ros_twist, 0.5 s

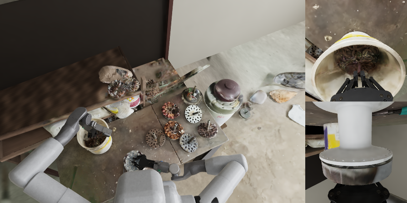R 270 75 139, 33 91 -24, -94 34 0, 15. L 439 303 186, 0 1 -100, -94 35 0, 7. Camera 19 -29 1276, 50 -3 -87, -9 -100 -1

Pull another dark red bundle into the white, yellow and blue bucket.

right_twist: {linear: {x: 0.000, y: 0.000, z: 0.000}, angular: {x: 0.00, y: 0.00, z: 0.00}}
right_gripper: {position: 0.000}
left_twist: {linear: {x: 0.007, y: 0.013, z: -0.093}, angular: {x: 0.01, y: 0.01, z: -0.06}}
left_gripper: {position: 0.000}
